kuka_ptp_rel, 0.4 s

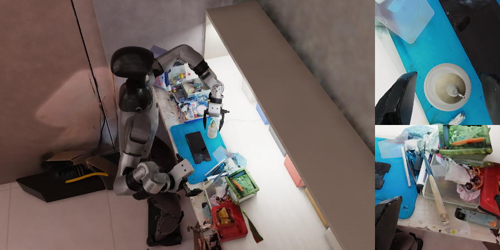R joints 14 -38 -65 -49 10 77 84, 172 -273 153, 74 32 -59, 39 -92 0, 81. L joints -106 48 -123 12 -69 -7 -47, 277 20 59, -16 -58 -80, -97 26 1, 53. Camera 101 -850 1196, 5 62 -78, 100 -8 0

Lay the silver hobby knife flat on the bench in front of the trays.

L: PTP_REL {A1 -14.07, A2 3.42, A3 1.55, A4 -4.61, A5 -4.08, A6 7.86, A7 -8.25}
L: GRIP(53.9)
